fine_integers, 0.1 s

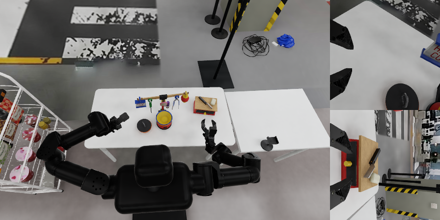R 482 -426 159, 95 -17 -26, -18 -98 0, 49. L 465 274 237, 57 0 -82, -71 -50 -50, 35. Camera -103 -36 1395, 49 -3 -87, -5 -100 1
48172,-42553,15872,24047,-2145,18372,4903,46473,27385,23678,-23727,13670,-7437,3537

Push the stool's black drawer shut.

done
